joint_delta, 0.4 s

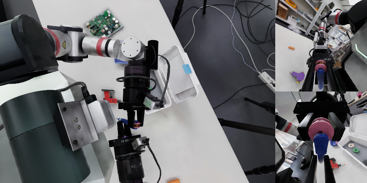R joints -22 -75 77 -133 -40 -23 -74, 121 -27 308, 23 97 -11, 75 -25 -62, 16. L joints -27 26 -21 -116 104 79 122, 166 -41 367, -43 -89 -15, -74 25 62, 27. Camera 182 -23 918, 6 14 -99, 91 -40 0

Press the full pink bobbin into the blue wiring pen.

R500500500500500499500484 L504502499501499503504473
